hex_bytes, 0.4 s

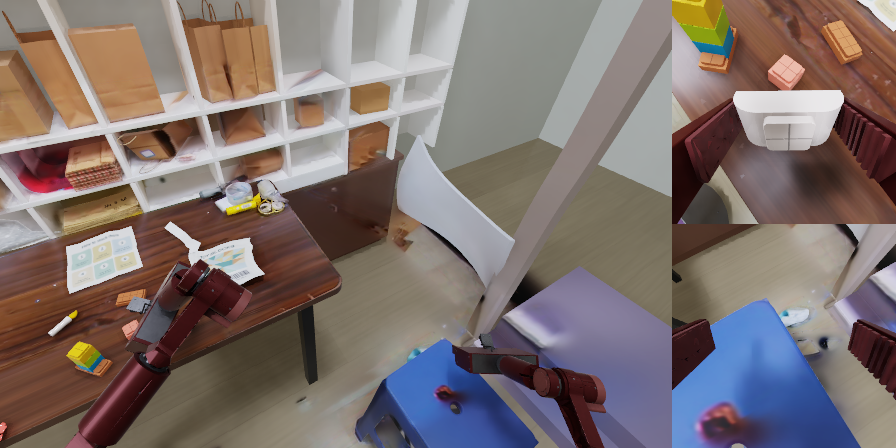R 388 846 430, -3 79 61, 100 4 -1, 92. L -395 621 373, -60 78 18, 15 -12 98, 63. Base. Camera 692, 1 66 75, 100 -1 0

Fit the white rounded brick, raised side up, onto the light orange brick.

80080080080080080000089481973292E4FD648601800800800
